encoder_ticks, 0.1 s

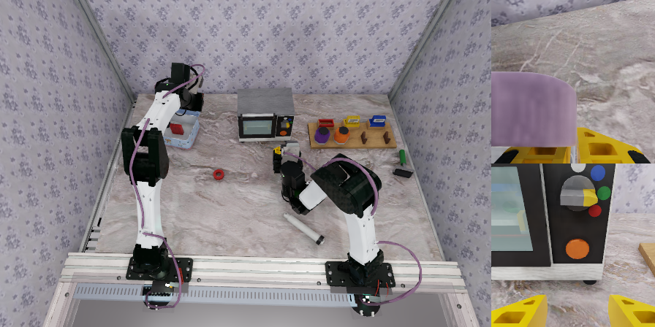R joints 40 118 38 70 37 6, 408 -94 75, 99 5 -14, 5 -100 0, 39. L joints -5 130 117 -40 5 5, 584 243 127, 59 -12 -80, -20 -98 0, 3. Camera -167 13 906, 53 4 -85, 3 -100 -2
2505,3393,2479,2849,2466,2121,39,1994,3526,3383,1595,2102,2107,3

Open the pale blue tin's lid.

2505,3393,2479,2849,2466,2121,40,1993,3531,3385,1596,2103,2105,0
